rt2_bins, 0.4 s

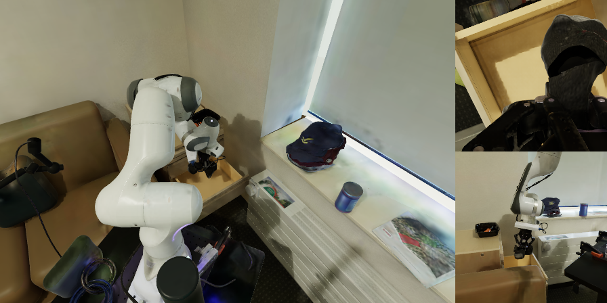R 549 187 -81, 2 24 -97, 77 62 17, 26. Camera -252 -319 938, 66 29 -70, 40 -92 0

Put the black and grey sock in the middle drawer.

0 129 131 48 135 124 148 254
